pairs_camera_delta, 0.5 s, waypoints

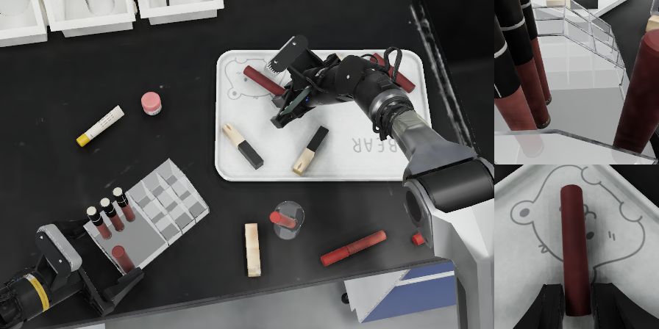R 68 -123 1088, -44 0 90, 62 -72 31, 17. L -210 133 973, 68 -38 62, 66 68 -32, 93. Camera 968, 0 -41 -91

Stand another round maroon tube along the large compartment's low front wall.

R: position x=-29 y=+7 z=-69 rotation rx=-17.9 ry=-5.7 rz=+24.4 grip=-16 | L: position x=+0 y=+0 z=+0 rotation rx=-0.1 ry=+0.0 rz=-0.1 grip=-10
